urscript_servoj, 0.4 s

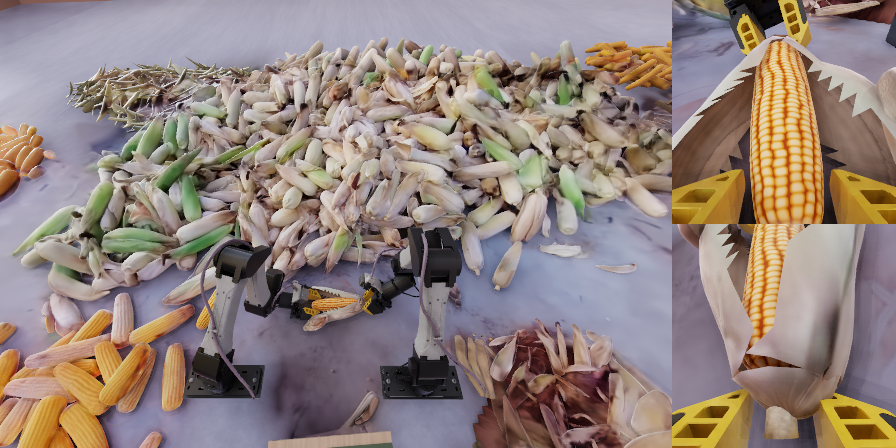R joints 0 128 55 -36 -49 -86, 248 -141 33, -23 76 -61, 92 -3 -39, 32. L joints -17 143 36 61 70 43, 249 32 27, -5 -97 -24, -100 5 2, 47. Camera -126 -64 943, 63 3 -77, 1 -100 -3
servoj([0.0031, 2.2375, 0.9538, -0.6364, -0.8568, -1.5015]) # right
rq_move(168) # right
servoj([-0.3010, 2.5016, 0.6333, 1.0730, 1.2277, 0.7418]) # left
rq_move(128) # left

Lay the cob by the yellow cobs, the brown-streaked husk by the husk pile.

rq_move(255) # right
servoj([-0.3009, 2.5036, 0.6333, 1.0730, 1.2263, 0.7381]) # left
rq_move(251) # left
